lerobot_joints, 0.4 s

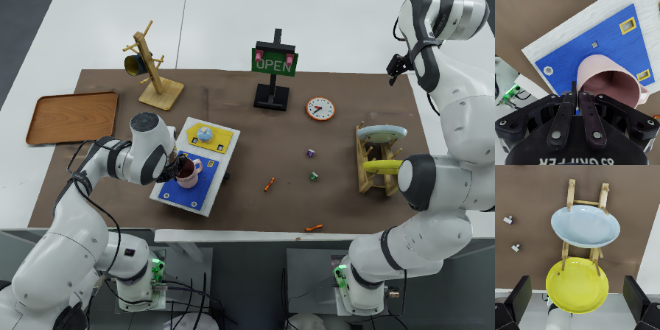R joints -2 2 -7 -84 -1 78 -10, 513 -494 370, -16 1 -99, 3 -100 -1, 88. L joints -14 -49 -22 -157 -18 111 -61, 265 259 169, 0 -1 -100, 70 -71 1, 5. Camera -168 -4 1145, 44 1 -90, 2 -100 0
{"right_j1.pos": -2.4, "right_j2.pos": 2.0, "right_j3.pos": -7.3, "right_j4.pos": -83.9, "right_j5.pos": -0.6, "right_j6.pos": 77.5, "right_j7.pos": -9.6, "right_grip.pos": 100, "left_j1.pos": -14.1, "left_j2.pos": -49.2, "left_j3.pos": -21.8, "left_j4.pos": -157.3, "left_j5.pos": -17.6, "left_j6.pos": 110.7, "left_j7.pos": -61.1, "left_grip.pos": 6}

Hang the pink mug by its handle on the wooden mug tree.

{"right_j1.pos": -2.4, "right_j2.pos": 2.0, "right_j3.pos": -7.3, "right_j4.pos": -83.9, "right_j5.pos": -0.6, "right_j6.pos": 77.5, "right_j7.pos": -9.6, "right_grip.pos": 100, "left_j1.pos": -13.4, "left_j2.pos": -50.1, "left_j3.pos": -20.8, "left_j4.pos": -154.6, "left_j5.pos": -16.8, "left_j6.pos": 106.9, "left_j7.pos": -60.7, "left_grip.pos": 0}
